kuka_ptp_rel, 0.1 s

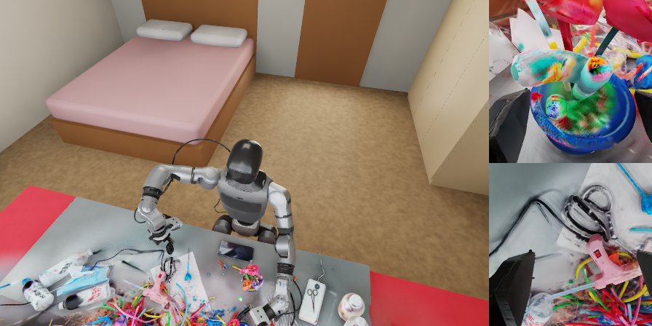R joints -94 -89 94 6 -7 -51 61, 248 -256 141, 5 -2 -100, 42 91 0, 79. L joints -47 28 -9 54 -14 -2 -43, 428 119 51, 69 -63 -35, -67 -74 1, 79. Camera 664 195 1141, -67 -20 -71, -28 96 0

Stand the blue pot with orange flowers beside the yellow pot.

R: GRIP(79.8)
L: PTP_REL {A1 0.03, A2 0.02, A3 -0.01, A4 -0.08, A5 -0.01, A6 0.02, A7 0.00}
L: GRIP(79.8)
